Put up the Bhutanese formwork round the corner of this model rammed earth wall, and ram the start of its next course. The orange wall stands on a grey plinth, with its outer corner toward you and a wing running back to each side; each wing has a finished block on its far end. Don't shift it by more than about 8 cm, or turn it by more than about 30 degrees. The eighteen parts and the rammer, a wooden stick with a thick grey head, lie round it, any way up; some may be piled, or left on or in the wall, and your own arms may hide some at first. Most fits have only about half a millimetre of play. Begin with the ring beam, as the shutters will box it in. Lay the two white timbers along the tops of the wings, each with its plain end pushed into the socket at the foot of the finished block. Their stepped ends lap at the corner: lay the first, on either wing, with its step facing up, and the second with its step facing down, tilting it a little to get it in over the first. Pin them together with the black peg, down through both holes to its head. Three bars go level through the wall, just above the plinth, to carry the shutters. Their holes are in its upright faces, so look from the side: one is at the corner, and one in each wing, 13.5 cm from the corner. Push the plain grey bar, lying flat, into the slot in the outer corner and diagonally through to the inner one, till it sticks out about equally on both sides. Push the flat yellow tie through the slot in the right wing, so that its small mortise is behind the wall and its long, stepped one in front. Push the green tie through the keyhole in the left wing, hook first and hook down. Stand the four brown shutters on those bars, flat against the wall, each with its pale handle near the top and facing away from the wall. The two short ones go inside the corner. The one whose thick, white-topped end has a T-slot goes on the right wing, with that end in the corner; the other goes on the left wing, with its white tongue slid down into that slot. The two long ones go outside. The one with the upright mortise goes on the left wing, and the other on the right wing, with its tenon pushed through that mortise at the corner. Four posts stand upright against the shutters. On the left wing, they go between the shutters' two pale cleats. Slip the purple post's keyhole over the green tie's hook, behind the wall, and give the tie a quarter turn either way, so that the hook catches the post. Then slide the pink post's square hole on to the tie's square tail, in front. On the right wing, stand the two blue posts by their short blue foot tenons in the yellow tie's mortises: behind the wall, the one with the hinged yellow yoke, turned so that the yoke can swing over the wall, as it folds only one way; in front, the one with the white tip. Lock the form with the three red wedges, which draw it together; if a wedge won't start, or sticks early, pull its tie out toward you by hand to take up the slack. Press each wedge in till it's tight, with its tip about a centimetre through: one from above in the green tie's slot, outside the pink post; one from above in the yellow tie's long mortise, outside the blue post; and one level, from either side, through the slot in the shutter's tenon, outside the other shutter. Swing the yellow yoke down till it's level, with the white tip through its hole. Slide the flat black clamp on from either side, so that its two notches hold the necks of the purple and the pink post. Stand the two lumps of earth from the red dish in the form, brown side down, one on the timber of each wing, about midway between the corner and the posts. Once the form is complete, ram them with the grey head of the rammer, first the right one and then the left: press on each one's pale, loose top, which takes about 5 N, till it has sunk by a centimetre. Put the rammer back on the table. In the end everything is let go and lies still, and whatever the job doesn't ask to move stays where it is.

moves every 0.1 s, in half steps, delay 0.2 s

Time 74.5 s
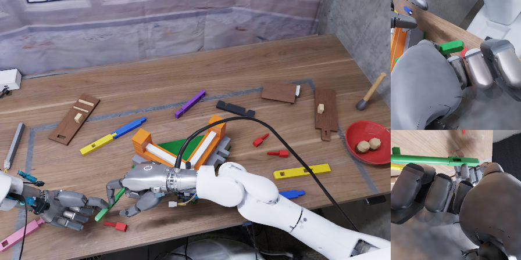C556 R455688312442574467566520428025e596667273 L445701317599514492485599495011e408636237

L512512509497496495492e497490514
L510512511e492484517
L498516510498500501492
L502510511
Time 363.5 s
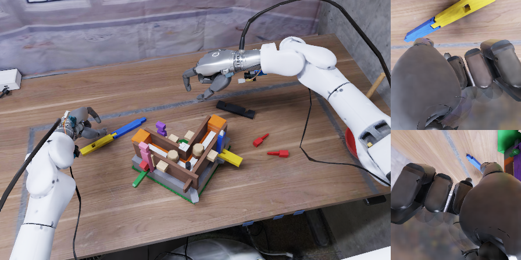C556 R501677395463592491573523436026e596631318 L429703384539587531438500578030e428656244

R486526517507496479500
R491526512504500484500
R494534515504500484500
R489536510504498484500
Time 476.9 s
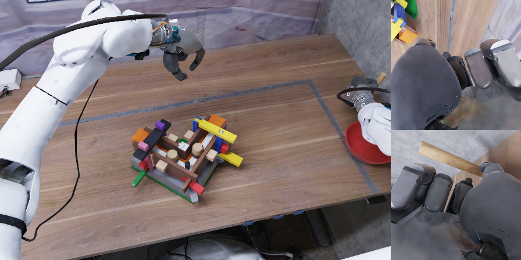C556 R650705419580538547548507413026e634640280 L498646387503600507551493586022e426616287

R513516507500500500492
R505510503500500500492
R502504500500500500481
R500502498498500500484
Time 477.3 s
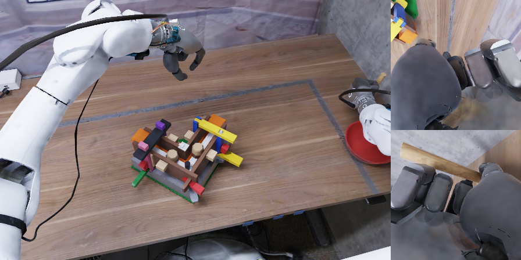C556 R653708421580538547548507413020e632641283 L498646387503600507551493586022e426616287

R500478498498500500489
R500454498500500500489
R500438502502498499489
R500438502
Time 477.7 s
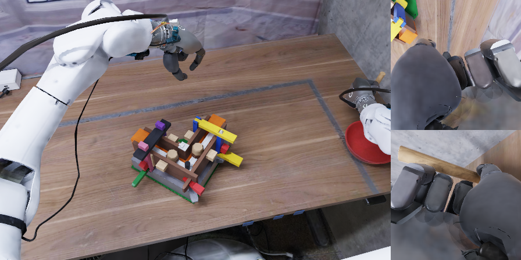C556 R653707420580538546548506412014e633640283 L498646387503600507551493586022e426616287

R498464500
R498484501
hold
hold
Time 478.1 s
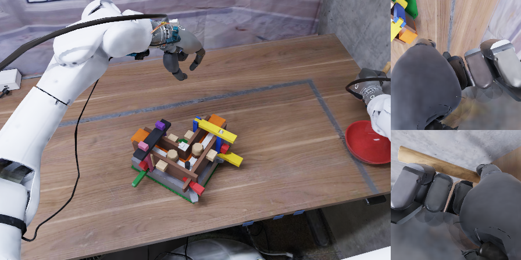C556 R654698421580537547548506413014e637636281 L498646387503600507551493586022e426616287

hold
R481478493500494502490
R464458485500490502490
R442442476501482502490
R423444468501476502490
R425456468500474502490
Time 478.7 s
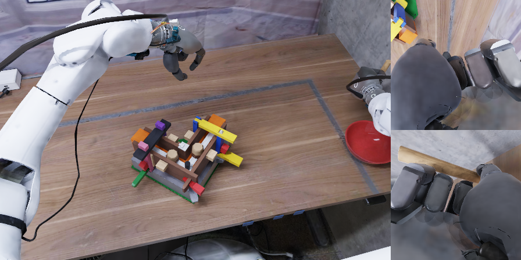C556 R649693418577539551553507415014e640633278 L498646387503600507551493586022e426616287

R433464472500478502490
R439466471500480500490
R457478482500486500490
R459480482500486502490e504508474
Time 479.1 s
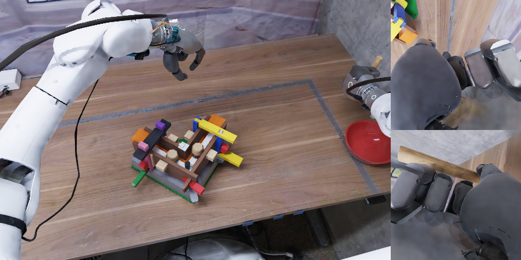C556 R635684412567540562565508425014e646625272 L498646387503600507551493586022e426616287

R448474478501484502490e505514470
R437466473501482502490
R457476482501486502490
R457480482500486502490
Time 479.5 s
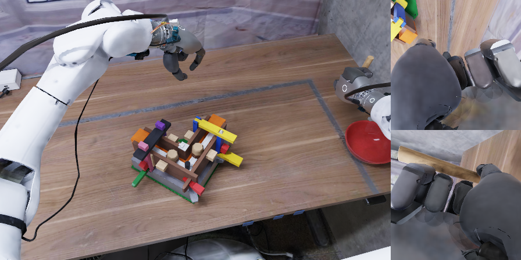C556 R625680408560541569573508432014e648624267 L498646387503600507551493586022e426616287

R448478478500484500490e503508478
R432470474501480502490e501510478
R457478482501486502490
R459478482502486500490
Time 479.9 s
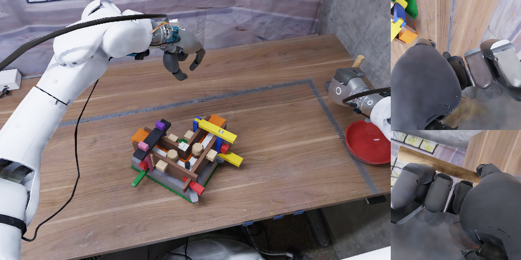C556 R614676404551541575580509441014e649623264 L498646387503600507551493586022e426616287

R448478478500484500490
R433474472500480502490
R455482481501486502490e498508489
R457482482502486500490e498512491
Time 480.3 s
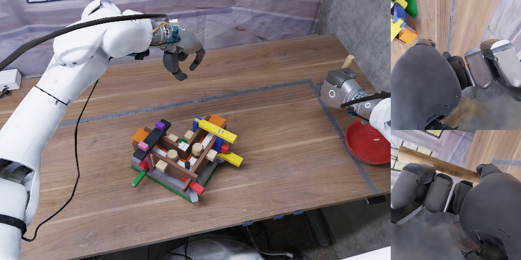C556 R604672399542542581586510450014e650623261 L498646387503600507551493586022e426616287

R446480477502484500490
R432472476501480502490
R455484481500486502490
R457484482500486500490
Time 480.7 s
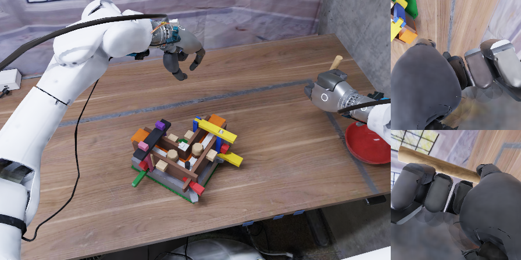C556 R593668395532542585591511460014e650623259 L498646387503600507551493586022e426616287

R444482477502484500490
R431478471502480500490
R453486481500486500490
R455486481500486500490e497508503
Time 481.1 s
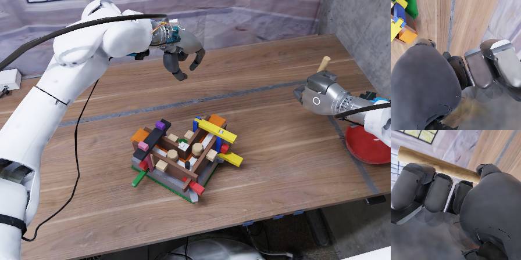C556 R583665390522542588595512471014e650622259 L498646387503600507551493586023e426616287

R444484477502482500490e497510503
R430478473504480501490
R455486483502488500490
R453488481500486500490
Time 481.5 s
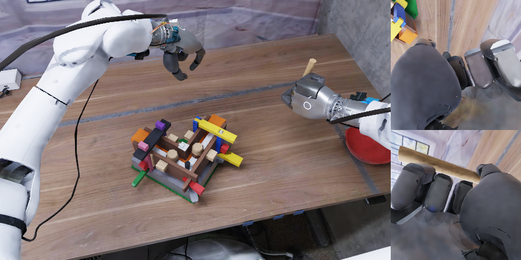C556 R572663386512542590598512482014e650622260 L498646387503600507551493586023e426616287

R442486476500482500490
R429484471502480500490e494506517
R451490480502488500490e494516509
R451490480502486500490
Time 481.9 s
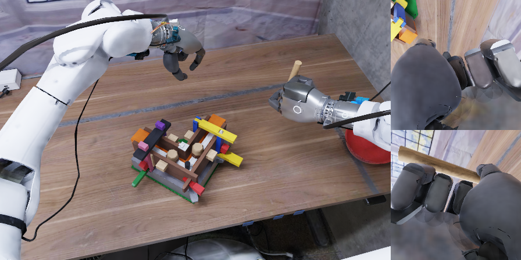C556 R562660381502541591599512493014e650621263 L498646387503600507551493586023e426616287

R442488476502482500490
R431486471502480500490
R451490480500488500490e492514517
R451492480502486500490e488522518
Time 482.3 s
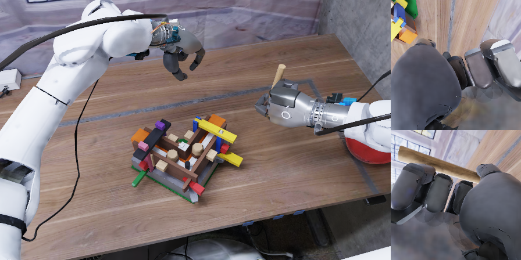C556 R551659377492541591599512503014e649622266 L498646387503600507551493586023e426616287

R440490476502482500490
R429490471502480500490
R451492480502486500490e489516522
R451496480502486500490e485524521
